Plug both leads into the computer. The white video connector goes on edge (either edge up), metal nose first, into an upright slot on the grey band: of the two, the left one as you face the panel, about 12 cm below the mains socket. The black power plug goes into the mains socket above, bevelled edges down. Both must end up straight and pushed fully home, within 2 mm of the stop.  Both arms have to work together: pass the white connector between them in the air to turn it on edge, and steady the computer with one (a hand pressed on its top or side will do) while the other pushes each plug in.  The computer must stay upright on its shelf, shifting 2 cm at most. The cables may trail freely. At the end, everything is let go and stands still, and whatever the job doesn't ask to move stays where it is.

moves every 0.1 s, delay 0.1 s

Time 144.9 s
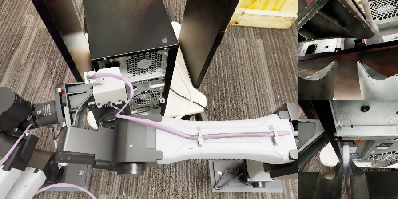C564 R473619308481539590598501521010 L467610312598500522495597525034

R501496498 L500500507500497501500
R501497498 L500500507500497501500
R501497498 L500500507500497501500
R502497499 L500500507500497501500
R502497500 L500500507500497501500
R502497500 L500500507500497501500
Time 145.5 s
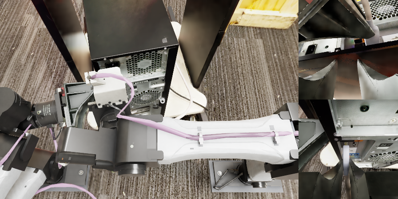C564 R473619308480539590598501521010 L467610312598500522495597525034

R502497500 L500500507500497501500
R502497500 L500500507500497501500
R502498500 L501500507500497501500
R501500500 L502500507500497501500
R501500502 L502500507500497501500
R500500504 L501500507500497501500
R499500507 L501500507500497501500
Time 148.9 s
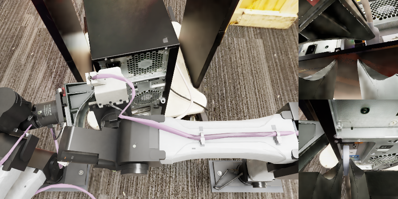C564 R474619309480537591598501521010 L467610312598500522495597525034

R498499498500500501535 L497500506500497501500
R499503496499500499526 L495500504500497501500
R503523491495497493500 L493500503
R502527485493496492500 L491500500
R502527480493495491500 L489497498502498500500
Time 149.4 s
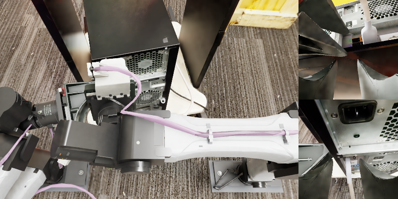C564 R474609311482529594598508516044 L467611312597501523494597523034

R500516477490491493500 L487492497502494501500
R498509477488487494500 L486491499500489501500
R506500471486478493500 L486491492501485505500
R515492462485469490500 L484488487502481508500
R523496457486462486500 L489500481503486513500
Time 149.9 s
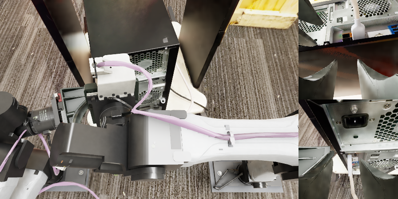C564 R475599306474530592596513523044 L463615310595507530489599510034

R527512456489458481500 L493511482504490517500
R523531458493456478500 L499527489502495521500
R518539458495454477500 L502534496501496524500
R517541459497453479500 L507539503501496527500
R516538459499452482500 L512546506499495530500
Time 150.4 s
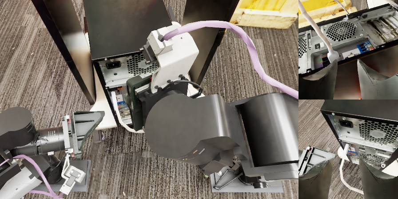C564 R490584297442533575581516556044 L467628298591534523464593505034

R516540459501452485500 L516551506500493532500
R515542460502453486500 L518552505502492531500
R513547458504452486500 L519551503504491530500
R511549455505451487500 L518551500505490530500
R510551451506451488500 L518548499506489529500
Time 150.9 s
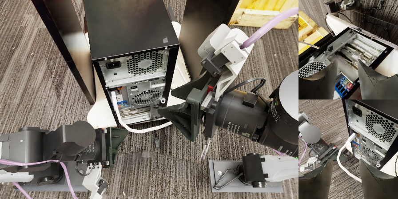C564 R504581290417527548552512584044 L479652292568572516427568506034

R510549449506451490500 L522540500507489525500
R509548447506452491500 L530531503508489520500
R510546446506452493500 L536529504507489517500
R508549444506453493500 L538535508507490516500
R510548443506453494500 L540541511506490516500
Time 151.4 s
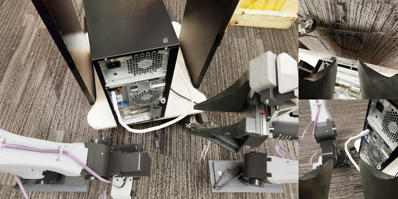C564 R516583280403518515515498599044 L488679289525594524403525501034

R511546442505453496500 L542548515505491515500
R513546443505454496500 L543554519504492515500
R511545445503456496500 L537549521503493511500
R510542449501459496500 L530543524503493509500
R507540456498465495500 L523529522503495505500
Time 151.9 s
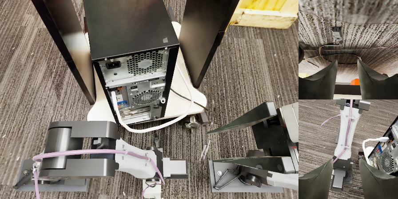C564 R522587269402513488486483597044 L501701292501596528400503494034

R505538462496470495500 L519520519503496503500
R502536469494475493500 L512508515502498502500
R500534476493480492500 L509501512
R498534481492483491500 L506497510
R498534483491485491500 L506497509
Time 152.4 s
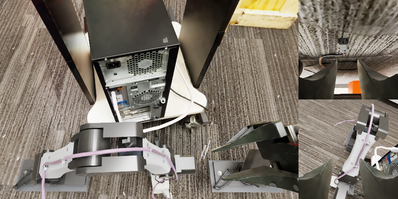C564 R524588263404511473471476593044 L505709295496596528400499490034

R497534484491486490500 L505497509
R497534484491486490500 L505497509
R498528485492487492500 L504497508
R499521486493488494500 L502498506
R499513488495489496500 L501499503
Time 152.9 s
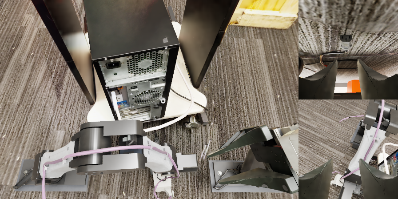C564 R524594262407516468465481592044 L506709297496596529401499489034

R500506490496491498500
R500503492497494499500
R501501494498496500500
R501500497
R501499498
